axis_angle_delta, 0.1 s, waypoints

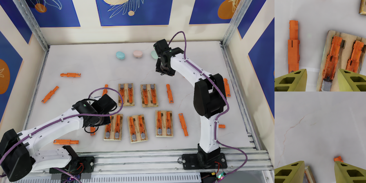R 455 -157 107, 41 -6 -91, -32 -94 -8, 36. L 188 171 95, 35 2 -94, 16 -99 4, 35. Camera -178 -4 954, 51 0 -86, -3 -100 -2

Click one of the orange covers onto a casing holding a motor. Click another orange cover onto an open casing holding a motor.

right position: 1.1 -9.0 -1.2; rotation: 0.18 0.35 -0.92 26.5; gripper: 3.6
left position: 0.9 5.6 -2.0; rotation: 0.05 0.94 -0.33 14.0; gripper: 3.6
